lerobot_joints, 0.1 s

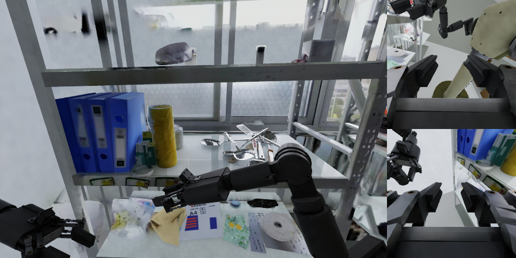R joints -39 99 67 -103 46 91 -7, 494 102 70, 33 82 -47, 92 -40 -5, 36. L joints -118 -64 81 -103 -120 110 26, 363 269 37, -25 -95 -19, -92 17 36, 54. Torso joints 124. Base. Camera 106 1 403, 95 3 -32, 2 -100 -2
{"right_j1.pos": -39.1, "right_j2.pos": 99.4, "right_j3.pos": 66.7, "right_j4.pos": -103.5, "right_j5.pos": 46.3, "right_j6.pos": 91.1, "right_j7.pos": -7.2, "right_grip.pos": 46, "left_j1.pos": -117.9, "left_j2.pos": -63.6, "left_j3.pos": 81.0, "left_j4.pos": -103.4, "left_j5.pos": -119.9, "left_j6.pos": 110.3, "left_j7.pos": 25.6, "left_grip.pos": 70, "t1.pos": 124.1, "forward.pos": 0.0, "left.pos": 0.0, "turn_left.pos": 0.0}

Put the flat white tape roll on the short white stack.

{"right_j1.pos": -39.1, "right_j2.pos": 99.5, "right_j3.pos": 66.7, "right_j4.pos": -103.4, "right_j5.pos": 46.3, "right_j6.pos": 91.1, "right_j7.pos": -7.3, "right_grip.pos": 45, "left_j1.pos": -117.9, "left_j2.pos": -63.6, "left_j3.pos": 81.0, "left_j4.pos": -103.4, "left_j5.pos": -119.9, "left_j6.pos": 110.3, "left_j7.pos": 25.6, "left_grip.pos": 71, "t1.pos": 124.1, "forward.pos": 8.9, "left.pos": 5.4, "turn_left.pos": 0.2}
